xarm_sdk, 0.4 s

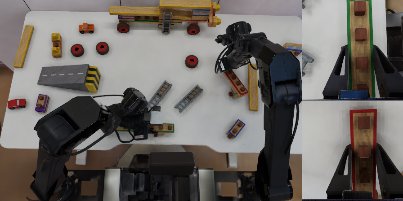R 446 -260 32, 16 5 -99, 33 -95 0, 31. L 204 17 46, -1 -64 -77, -100 2 0, 31. Camera -1 33 954, 32 0 -95, 0 -100 0
right.set_servo_cartesian([446.0, -259.8, 31.6, 179.8, -9.4, 19.1])
right.set_gripper_position(275)
left.set_servo_cartesian([204.4, 17.4, 46.1, -179.8, -39.7, -91.1])
left.set_gripper_position(275)

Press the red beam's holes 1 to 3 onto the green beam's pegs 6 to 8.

right.set_servo_cartesian([439.1, -253.6, 53.1, 180.0, -9.8, 21.0])
right.set_gripper_position(0)
left.set_servo_cartesian([203.1, 19.6, 56.6, -180.1, -39.5, -90.9])
left.set_gripper_position(428)
